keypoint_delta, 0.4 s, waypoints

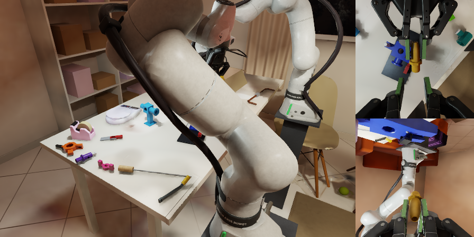R 146 384 1047, 8 35 -94, 98 12 13, 19. L 149 342 989, -5 94 34, 99 0 12, 31. Camera 642, 0 48 88, 100 1 0

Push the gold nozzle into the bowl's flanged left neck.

R500500501517506504480501498 L500500499506499501497500500
